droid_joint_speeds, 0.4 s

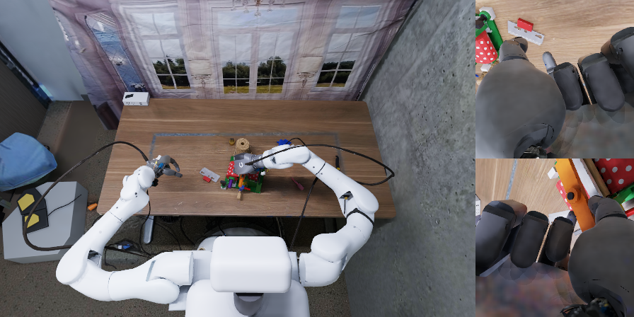R joints -2 -48 -57 -112 -54 49 31, 479 -5 170, 50 -11 -86, -22 -98 -1, 20, tips -63 -146 232, -60 -173 232, -26 -135 139, -12 -143 129, 5 -151 122. L joints 87 75 -25 -132 -11 42 -28, 449 291 182, -17 -41 -90, 82 45 -36, 26, tips -68 150 218, -68 185 218, -32 147 125, -13 153 117, 9 153 118. Camera -107 31 1335, 48 0 -88, 1 -100 1

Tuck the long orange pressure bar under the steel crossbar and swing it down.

[-0.09, -0.04, 0.02, 0.01, -0.15, -0.04, -0.18, 1.00, 0.000, 0.000, 0.000, 0.000, 0.000, 0.000, 0.000, 0.000, 0.000, 0.000, 0.000, 0.000, 0.000, 0.000, 0.000, 0.00, 0.00, 0.00, 0.00, 0.00, 0.00, 0.00, 0.70, 0.000, 0.000, 0.000, 0.000, 0.000, 0.000, 0.000, 0.000, 0.000, 0.000, 0.000, 0.000, 0.000, 0.000, 0.000]
